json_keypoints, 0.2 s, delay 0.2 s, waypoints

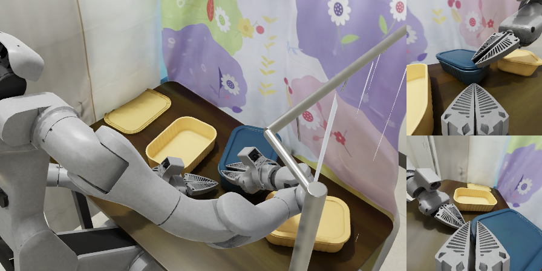R 512 -105 93, 7 82 -57, 98 4 18, 15. L 480 -75 27, 83 -38 -41, -41 -91 0, 0. Camera -289 -806 1255, 51 51 -69, 71 -70 0
{"right": {"points": [503.0, -203.4, 161.0, 494.3, -105.7, 89.6, 528.7, -104.3, 96.0]}, "left": {"points": [380.0, -29.8, 76.5, 475.5, -84.3, 27.4, 483.8, -66.1, 27.3]}}

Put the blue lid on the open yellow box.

{"right": {"points": [500.8, -205.2, 178.3, 500.3, -106.8, 108.9, 519.9, -106.1, 112.6]}, "left": {"points": [379.3, -31.4, 76.1, 475.1, -85.2, 26.9, 483.3, -67.0, 27.0]}}
